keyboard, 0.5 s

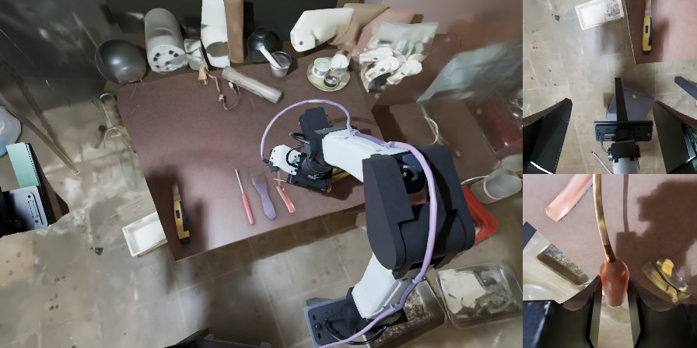R 145 731 268, -12 99 5, 26 -2 97, 26. L -326 394 103, -9 88 47, 98 -1 21, 87. Camera 800, 0 93 38, 100 0 0

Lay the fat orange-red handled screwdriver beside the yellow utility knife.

R> a54 s18 k2 e10 x26
